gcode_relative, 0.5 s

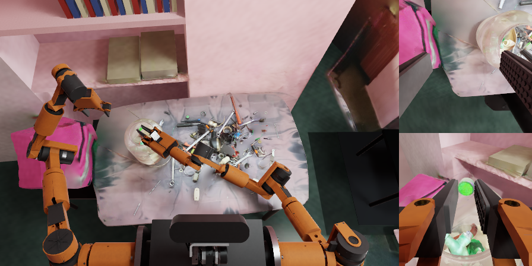R 519 266 338, 62 71 -35, 75 -66 0, 18. L 526 415 464, 13 0 -99, 0 -100 -1, 70. Camera -29 22 1453, 43 0 -90, 0 -100 0

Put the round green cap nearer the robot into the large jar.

T1 G91 G1 X-0.1 Y0.2 Z-23.4 A0.0 B0.0 C0.0 S14.3
T2 G91 G1 X0.0 Y0.0 Z0.0 A0.0 B0.0 C0.0 S72.6
